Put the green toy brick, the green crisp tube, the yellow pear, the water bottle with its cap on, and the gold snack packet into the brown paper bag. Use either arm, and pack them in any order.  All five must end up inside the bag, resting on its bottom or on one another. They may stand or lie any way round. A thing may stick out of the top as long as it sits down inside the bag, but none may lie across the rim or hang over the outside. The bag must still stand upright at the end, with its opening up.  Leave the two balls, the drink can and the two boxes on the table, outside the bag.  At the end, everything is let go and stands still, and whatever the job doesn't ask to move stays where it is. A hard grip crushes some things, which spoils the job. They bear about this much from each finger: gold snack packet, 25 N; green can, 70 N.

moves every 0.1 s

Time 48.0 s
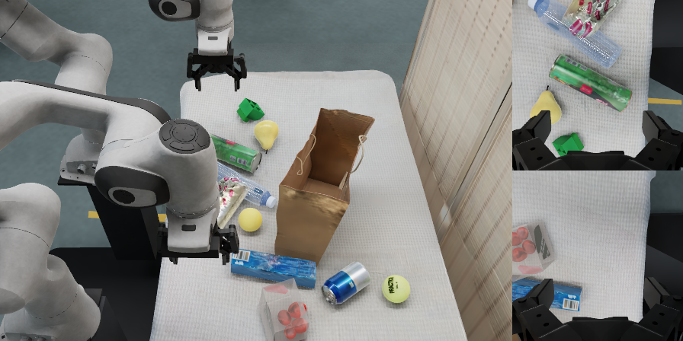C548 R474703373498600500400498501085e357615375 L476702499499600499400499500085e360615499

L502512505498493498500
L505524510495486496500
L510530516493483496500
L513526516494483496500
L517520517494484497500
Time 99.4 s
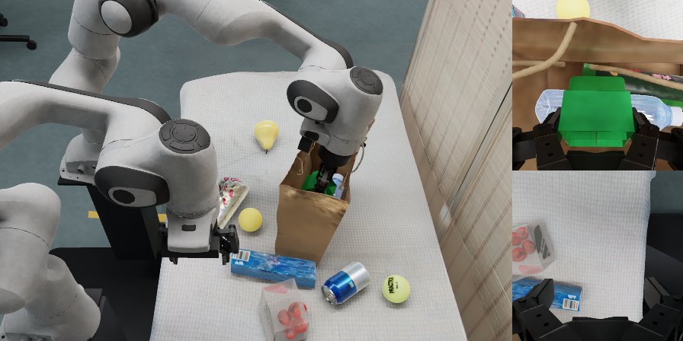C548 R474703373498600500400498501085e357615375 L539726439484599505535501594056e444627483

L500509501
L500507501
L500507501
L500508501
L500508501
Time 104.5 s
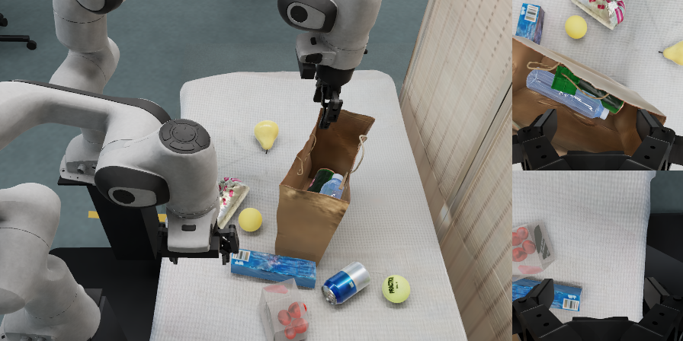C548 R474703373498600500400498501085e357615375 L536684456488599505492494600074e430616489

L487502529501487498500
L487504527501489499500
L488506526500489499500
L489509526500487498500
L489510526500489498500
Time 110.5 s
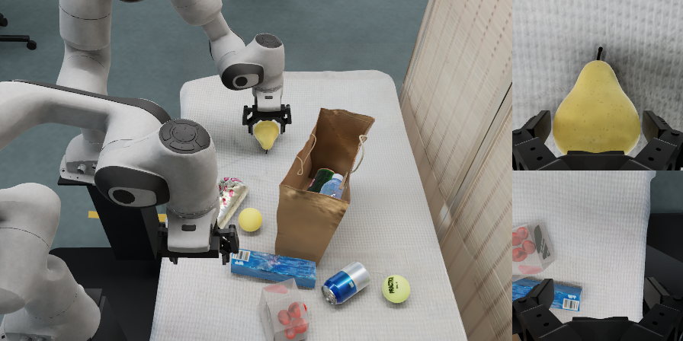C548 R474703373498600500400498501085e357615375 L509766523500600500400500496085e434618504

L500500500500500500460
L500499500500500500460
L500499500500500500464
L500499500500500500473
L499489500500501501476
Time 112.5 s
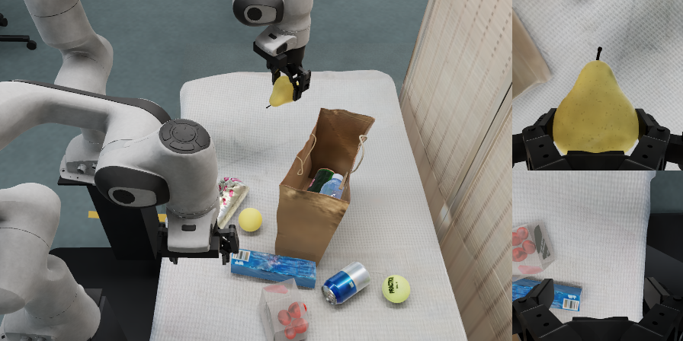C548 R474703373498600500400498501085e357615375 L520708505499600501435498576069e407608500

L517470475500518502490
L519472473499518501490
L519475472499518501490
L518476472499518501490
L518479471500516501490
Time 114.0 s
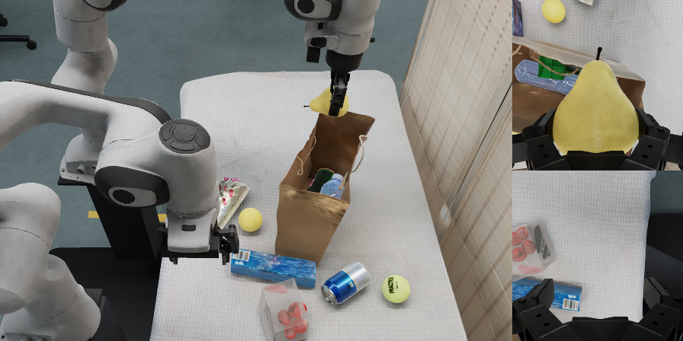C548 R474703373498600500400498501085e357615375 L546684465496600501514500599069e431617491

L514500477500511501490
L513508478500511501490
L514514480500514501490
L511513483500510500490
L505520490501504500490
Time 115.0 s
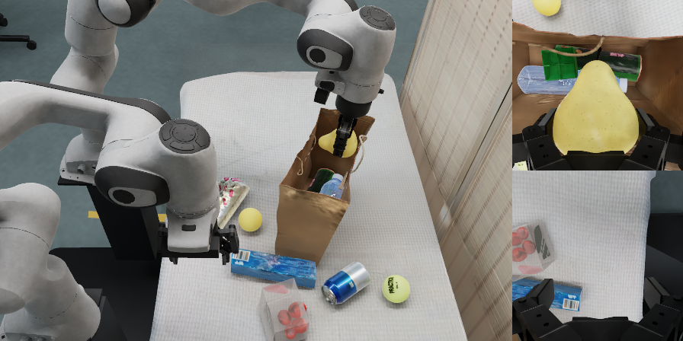C548 R474703373498600500400498501085e357615375 L550706454494600502535500594069e441623487

L498524502
L498521502
L497523502
L496530502
L499523501
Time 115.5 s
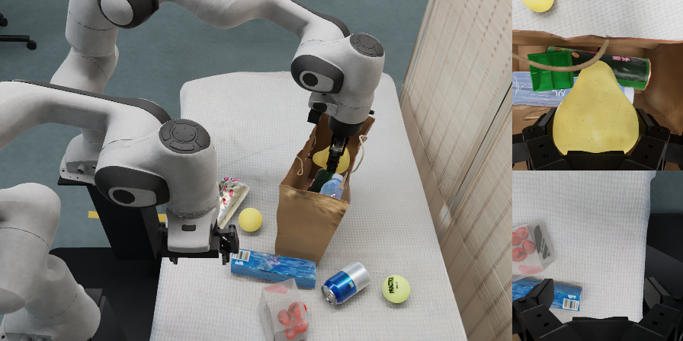C548 R474703373498600500400498501085e357615375 L549720454494600502534500594069e442624487

L499514502
L499511502
L499513502
L500511501
L500508501
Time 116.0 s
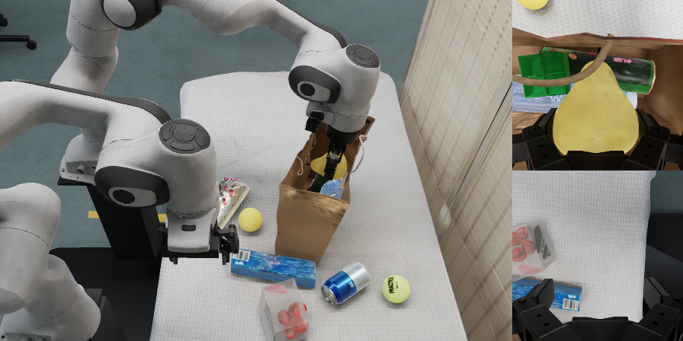C548 R474703373498600500400498501085e357615375 L548726455494600502534500594069e443625487

L500506501
L500506501
L500507501
L500507501
L500504501
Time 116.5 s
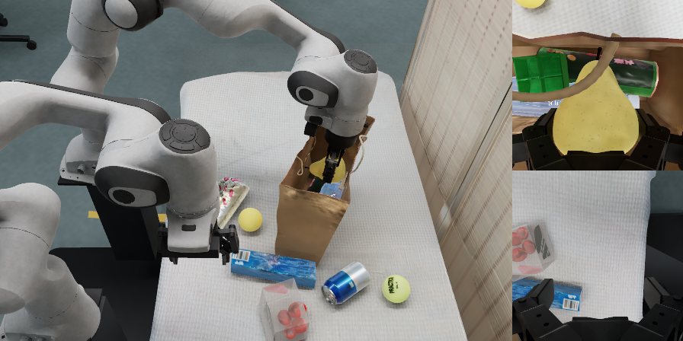C548 R474703373498600500400498501085e357615375 L547730455494600502534500594069e443625487

hold
hold
hold
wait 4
L500503500
L499506500
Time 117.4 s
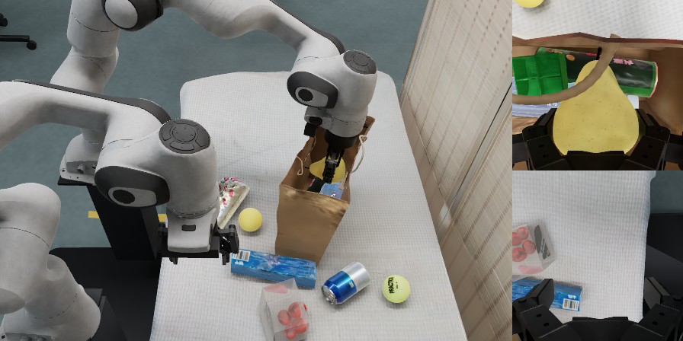C548 R474703373498600500400498501085e357615375 L547730455495600502534500594069e443625487

L499508500
L500508500
L500507500
L500507500
L500505500
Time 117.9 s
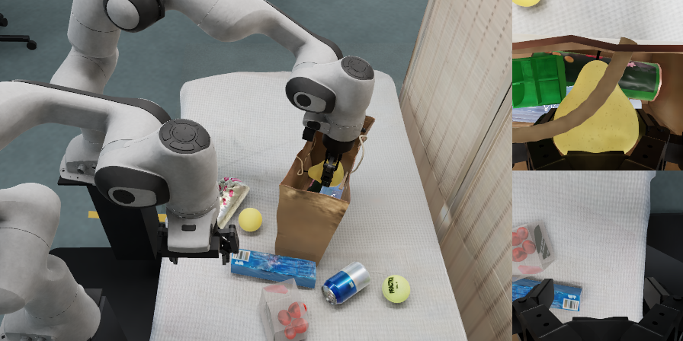C548 R474703373498600500400498501085e357615375 L547734455495600502534500594069e444626487

L500505500
L500506500
L500509500
L500509500
L500508500
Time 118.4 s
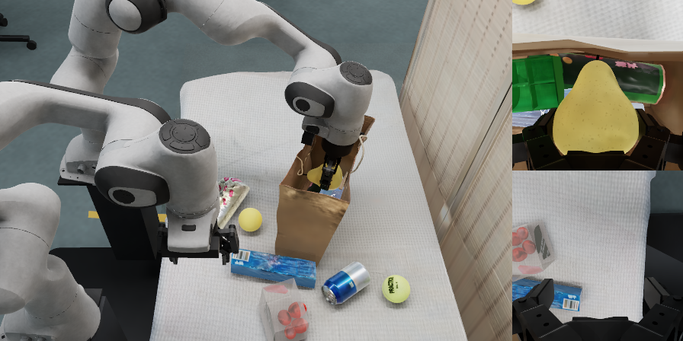C548 R474703373498600500400498501085e357615375 L546737455495600502534500594069e445626487

L499506500
L500503500
hold
hold
hold
hold
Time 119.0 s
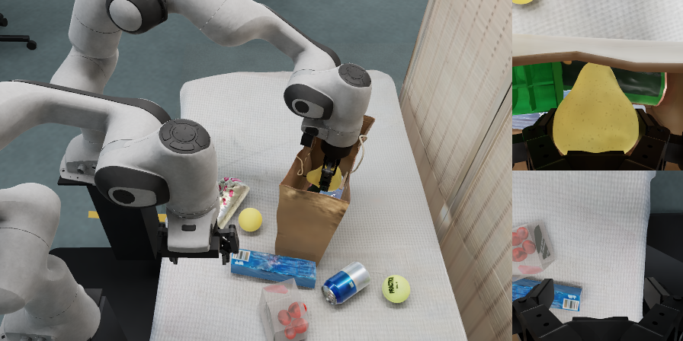C548 R474703373498600500400498501085e357615375 L546738455495600502534500594069e445626487

L501500500500501500516
L500500500500501500516
L502489500499500500516
L503478499499500500509
L504461498
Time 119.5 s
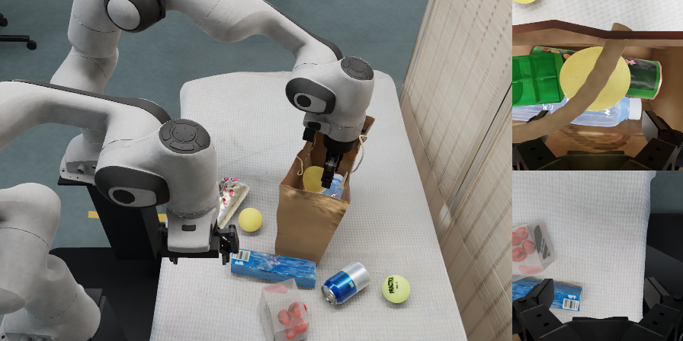C548 R474703373498600500400498501085e357615375 L547734455495600502535500594085e444626487

L504455498
L505449497
L505446497
L504459497
L503473498
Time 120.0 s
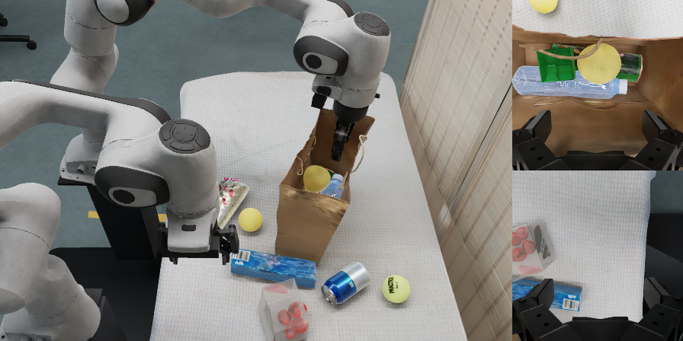C548 R474703373498600500400498501085e357615375 L550707454495600502535500594085e440622488

L502477498499496502500
L502466498498492502500
L494453501496489503500
L486452504496486504500
L476467508496487504500
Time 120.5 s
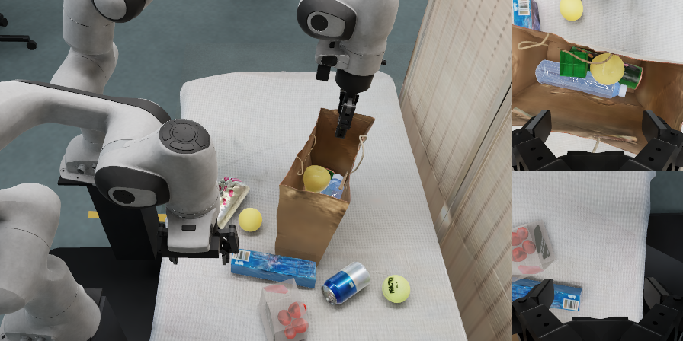C548 R474703373498600500400498501085e357615375 L547688455491600496516505599085e437620489

L471481508497490504500
L476496506497493503500
L476504507498493502500
L472510508498491502500
L464514509497490503500
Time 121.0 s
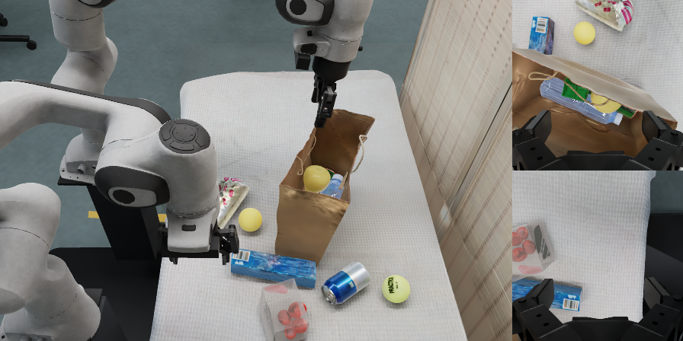C548 R474703373498600500400498501085e357615375 L535686458486599491501509600085e427615492

L477508506497493501500
L480511505498493502500
L477517505498491503500
L469522508498490504500
L479514506498494501500
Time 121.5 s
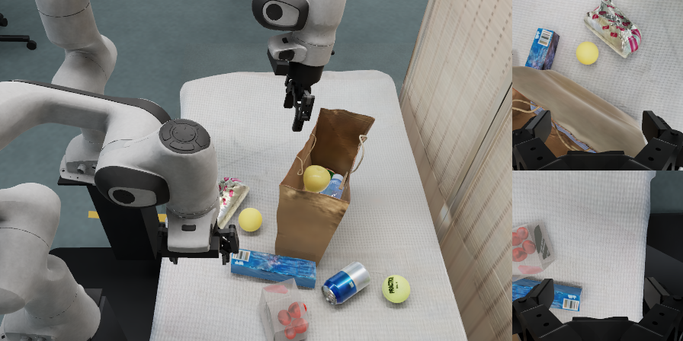C548 R474703373498600500400498501085e357615375 L521694462483597485483512598085e416610495

L481515504498494502500
L479520503498491503500
L473527506498490504500
L481517504498493502500
L483516503499493502500
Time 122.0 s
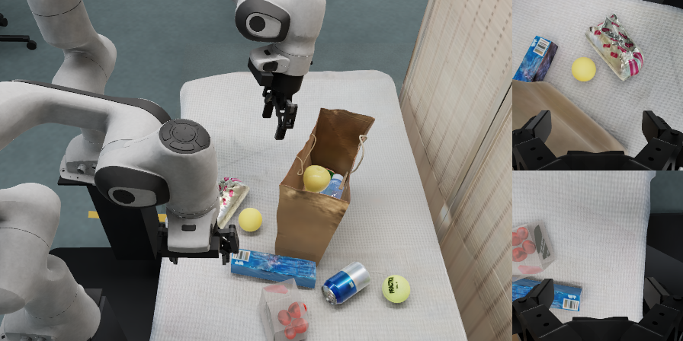C548 R474703373498600500400498501085e357615375 L510704465480596480468513594085e409609496

L481521504499491504500
L475529504498491504500
L483520503498494502500
L485518502499493502500
L482522501499491504500
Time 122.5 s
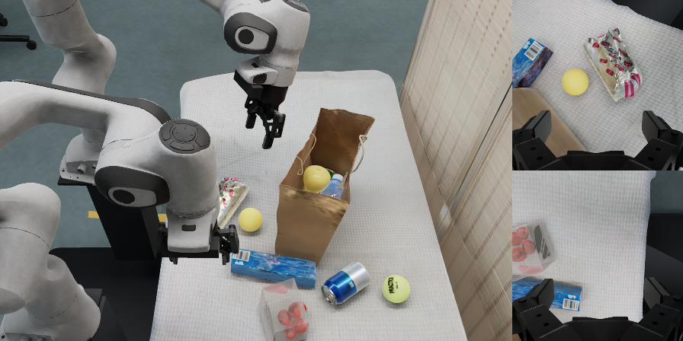C548 R474703373498600500400498501085e357615375 L500715466476594475453512588085e406608497

L478532503498490505500
L485522502499494503500
L488519501499494503500
L487523499499492504500
L481534500499490505500
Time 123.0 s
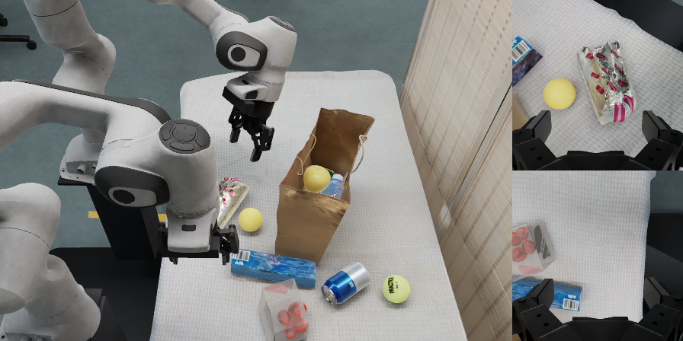C548 R474703373498600500400498501085e357615375 L492726467473591470441509580085e406608497

L488525501499493503500
L491521499499494503500
L491524498499493504500
L488531498500492505500
L492523498500494503500
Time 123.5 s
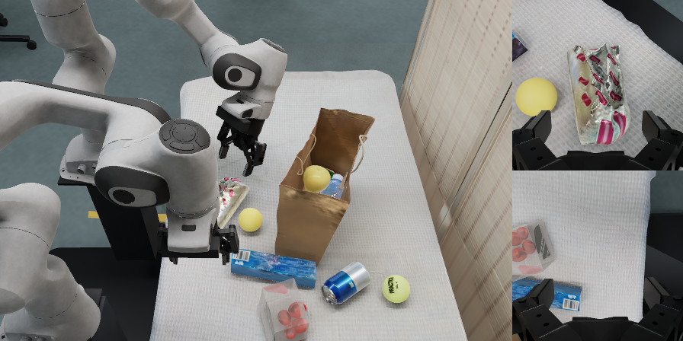C548 R474703373498600500400498501085e357615375 L485741467470589465430504571085e412609496

L495514497500496502500
L496513497499496502500
L496514497499497502500
L498512497500498501500
L499508498500498501500
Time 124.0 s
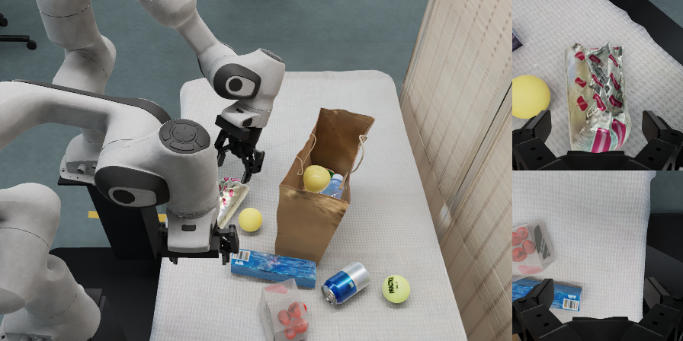C548 R474703373498600500400498501085e357615375 L483748465469587463425501566085e417611496

L498507498
L498508499500498501500
L498507499500498501500
L498507498500498501500
L499504498
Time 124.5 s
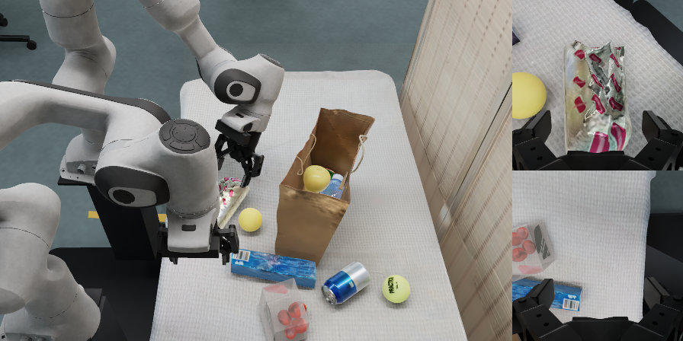C548 R474703373498600500400498501085e357615375 L483751465468587462423499564085e420611495

L500502499
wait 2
L499503499
L498506499
L498509499
L498509498499499500500
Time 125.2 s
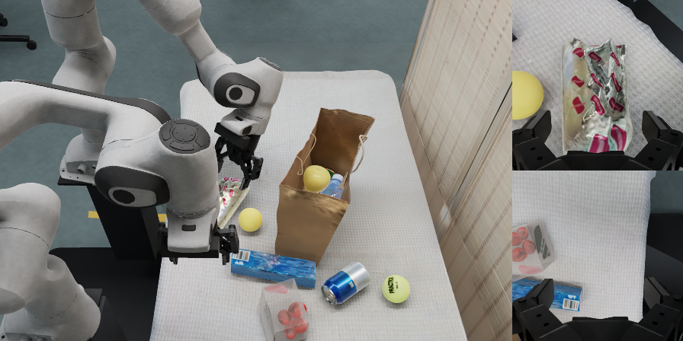C548 R474703373498600500400498501085e357615375 L482754464468586461422499563085e421612495

L498507498
L498507498
L498507499
L498508498
L498506499500499499500
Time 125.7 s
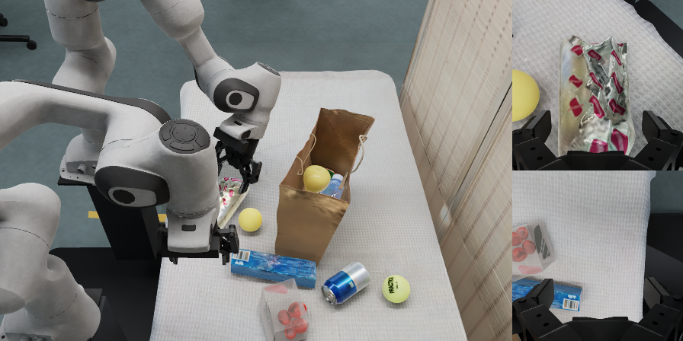C548 R474703373498600500400498501085e357615375 L481757464468586461422500562085e424613494

L499506499
L498506499
L498508498
L499508498
L499508498
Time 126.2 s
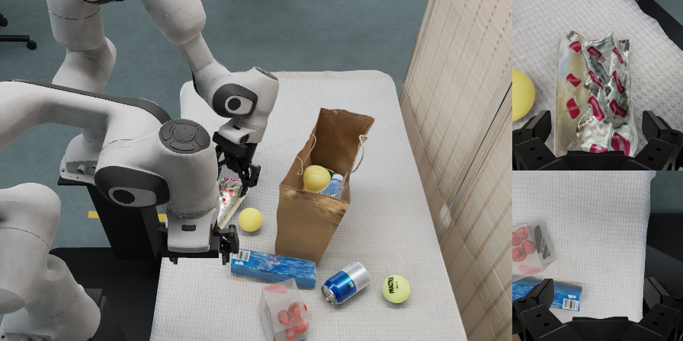C548 R474703373498600500400498501085e357615375 L481760463469586461421500562085e426614494

L498507498
L498508498
L498508498
L499506499
L499505499
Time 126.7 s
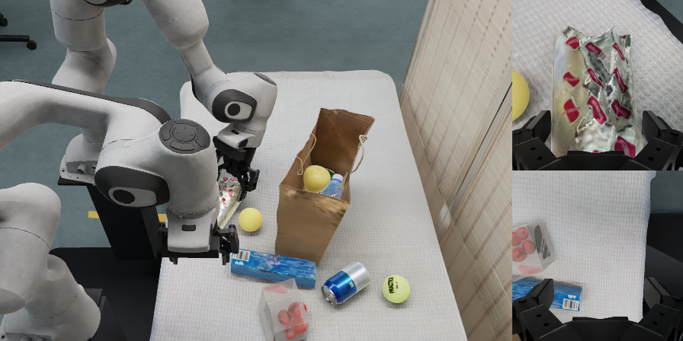C548 R474703373498600500400498501085e357615375 L480763463469586461421500562085e428615493

L499506498
L499508498
L499509498
L499507498
L499507498
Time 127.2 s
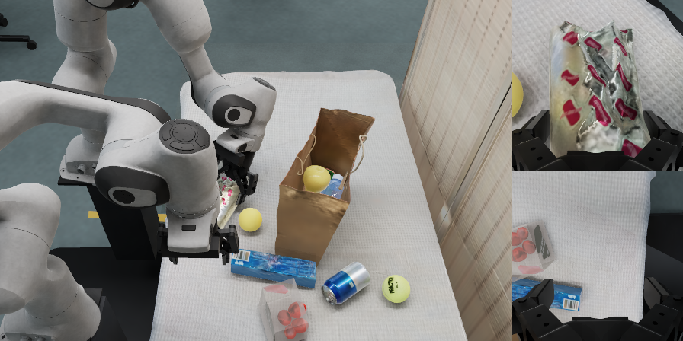C548 R474703373498600500400498501085e357615375 L479767462469586461421500562085e431616493

L499505498
L500502499
hold
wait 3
L500500500500500500491
L500500500500499500491
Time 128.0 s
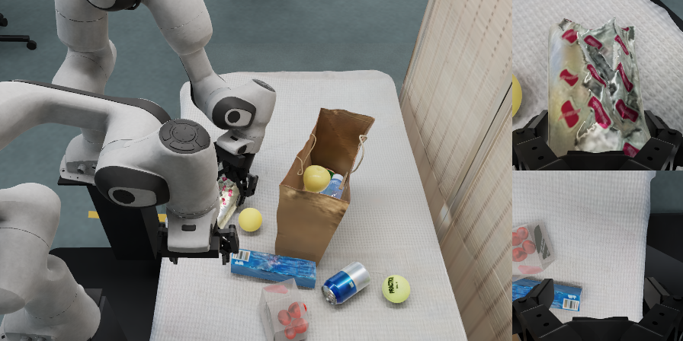C548 R474703373498600500400498501085e357615375 L479768462469587461421500562082e432617492

L499499500500499500494
hold
L496489501500501499500
L494478502
L492461502500505494500
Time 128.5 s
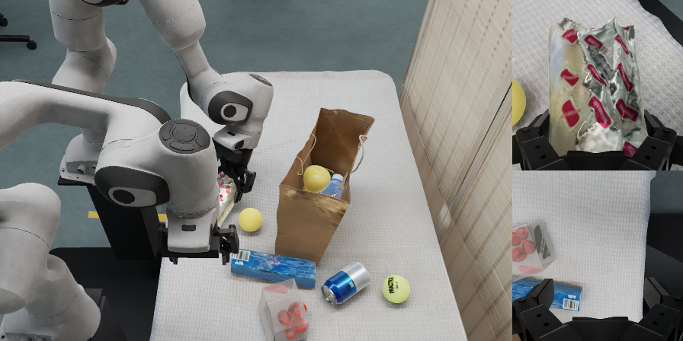C548 R474703373498600500400498501085e357615375 L478762462471587461423502563076e424614493

L493455502500508490500
L498449499500510487500
L501448497500512487500
L509448496500512487500
L512449495500512487500
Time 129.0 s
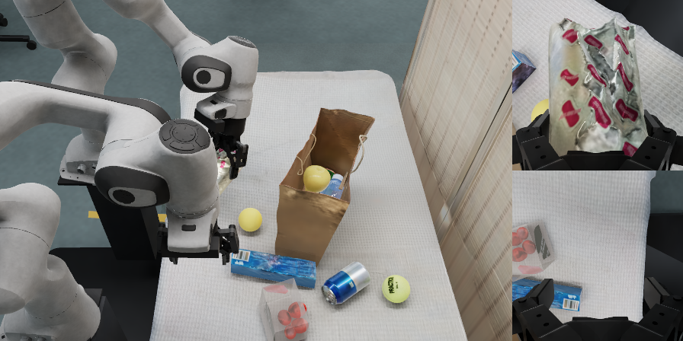C548 R474703373498600500400498501085e357615375 L480735460485593465440520578076e395607497

L518452493501512487500
L521452491502512487500
L525454490503513487500
L527455489503513487500
L530457488503513488500
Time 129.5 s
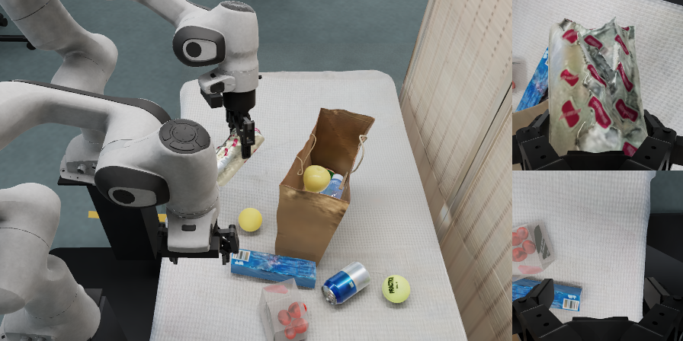C548 R474703373498600500400498501085e357615375 L493710455502596471468528590076e383608498

L531459488503513488500
L534461488504512488500
L535463487505512488500
L538465486505513488500
L540465486505513488500
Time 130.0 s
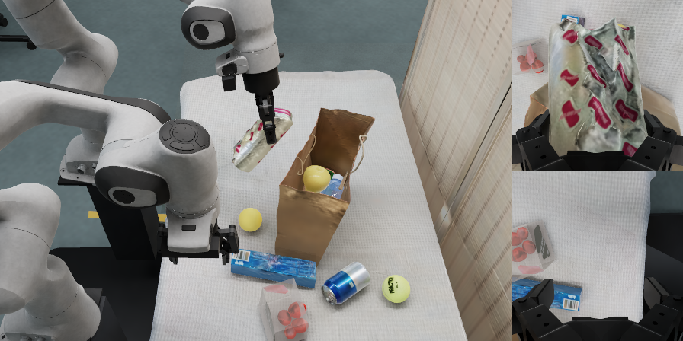C548 R474703373498600500400498501085e357615375 L511690448518595476498525597076e388608497

L542467486506512488500
L542469485507512488500
L537477486506510490500
L533482489505508492500
L531485490505508493500
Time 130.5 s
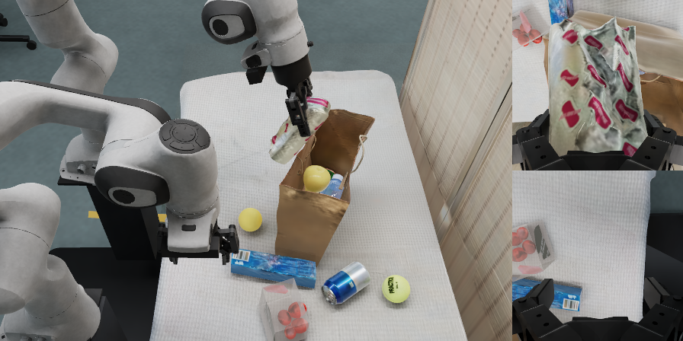C548 R474703373498600500400498501085e357615375 L530677442532593481521513597076e399608494

L519490494503505496500
L521494493503505496500
L526495492505507494500
L534493488505507492500
L527506491504505495500
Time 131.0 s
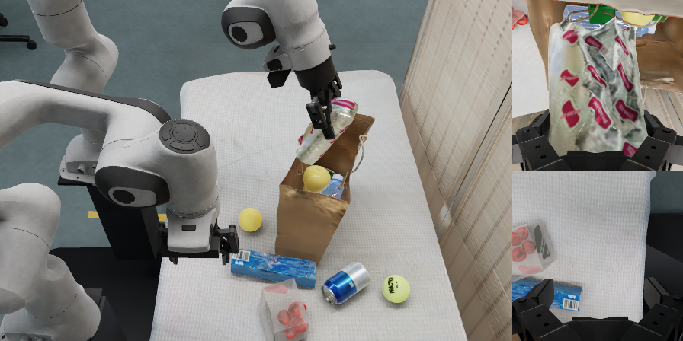C548 R474703373498600500400498501085e357615375 L543674437539591484533503594076e409609492

L520516494503503497500
L510528497
L503532499
L497535502
L498521502
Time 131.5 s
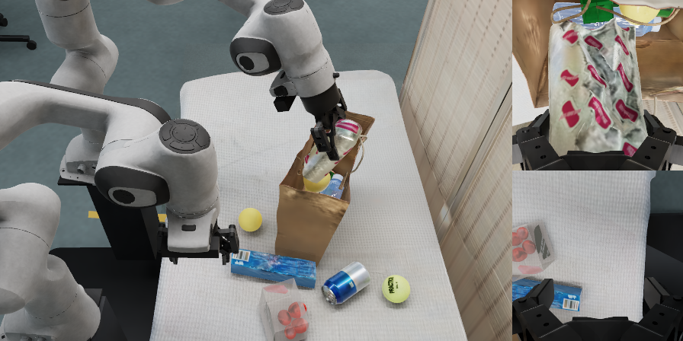C548 R474703373498600500400498501085e357615375 L546689436540590485536500593076e415610491

L500521501
L500524501
L499531501
L500523501
L500514501
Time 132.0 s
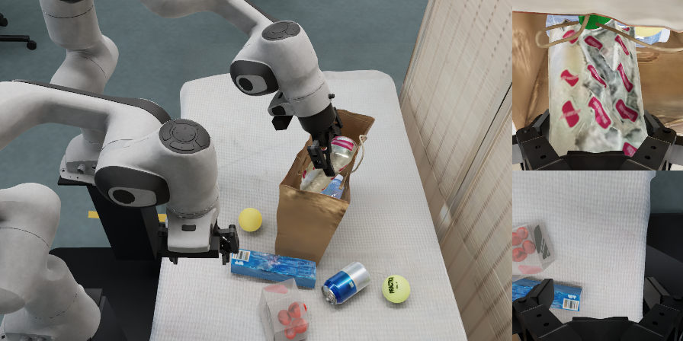C548 R474703373498600500400498501085e357615375 L546702436540590484536500593076e418612490

L500512501
L500513501
L501511501
L500507501
L500506501
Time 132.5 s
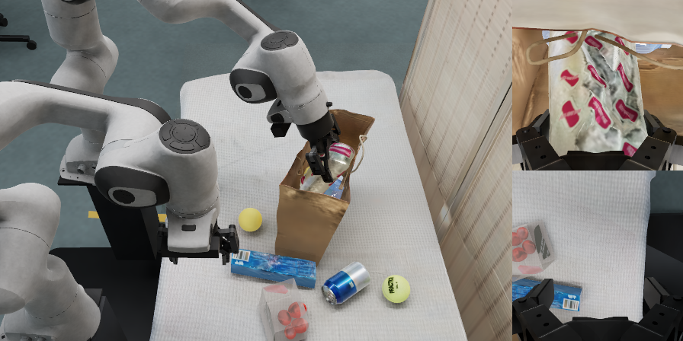C548 R474703373498600500400498501085e357615375 L545707436540590485536500593076e420612490

L500507501
L501507501
L501507501
L501503500
hold
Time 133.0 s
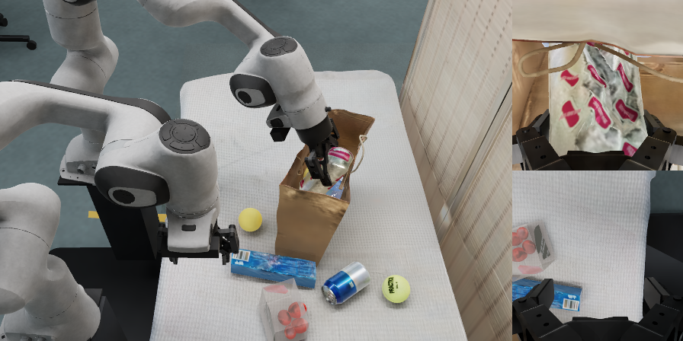C548 R474703373498600500400498501085e357615375 L545710436540590484536500593076e421613489

hold
hold
hold
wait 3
L500503501
L499506500
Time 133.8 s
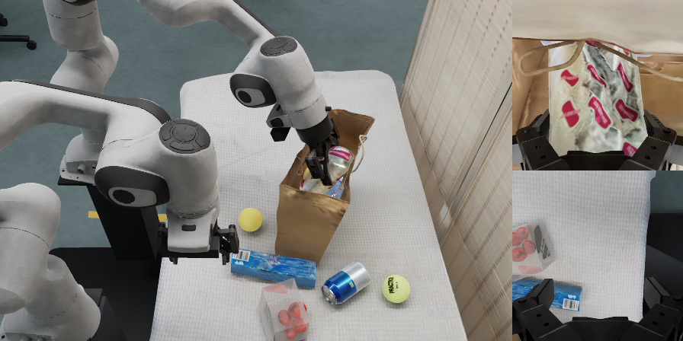C548 R474703373498600500400498501085e357615375 L545710437541590485535500594076e421613489

L499509500
L500509499
L501508500
L500507500
L500506500
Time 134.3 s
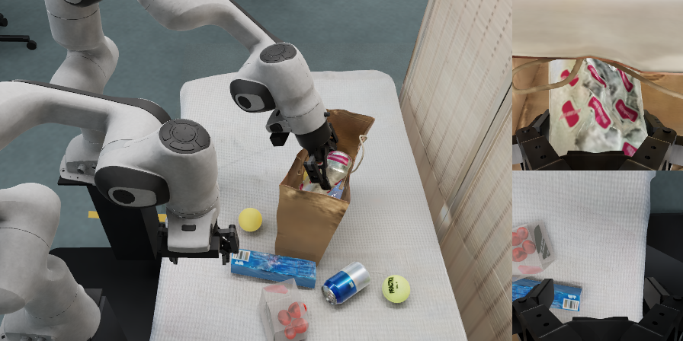C548 R474703373498600500400498501085e357615375 L545714437540590485535500594076e423613489

L500506500
L500507500
L500508500
L500508500
L500508500
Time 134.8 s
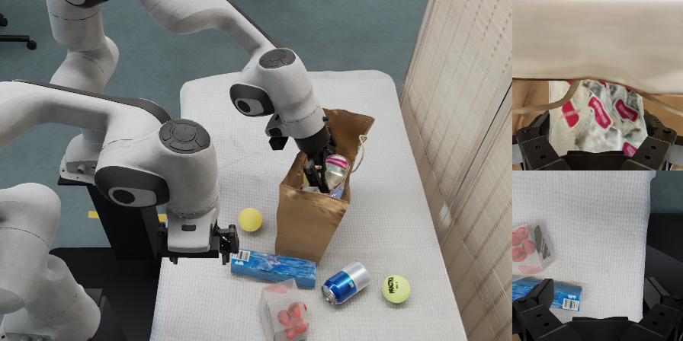C548 R474703373498600500400498501085e357615375 L545717437540590485535500594076e424614489

L500508500
L500508500
L500508500
L500505500
L500506500
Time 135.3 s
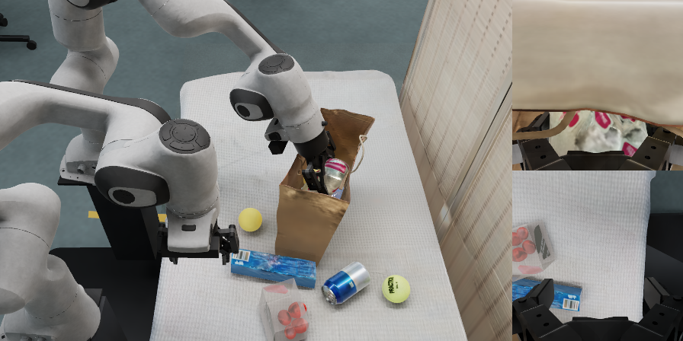C548 R474703373498600500400498501085e357615375 L544720437540590485535500594076e426614488

L500507500
L500509500
L500510500
L500500500
L500500500
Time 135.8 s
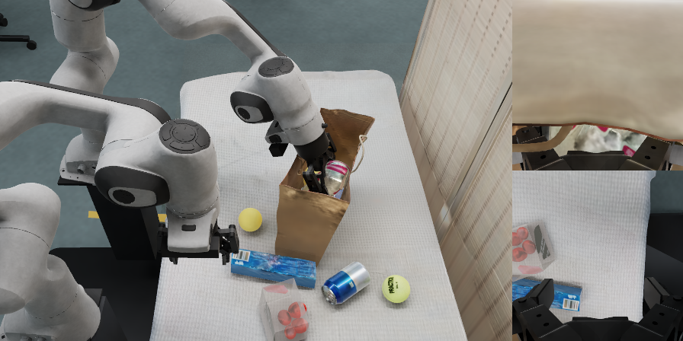C548 R474703373498600500400498501085e357615375 L545722437541590485535500594076e427615488

hold
hold
hold
hold
hold
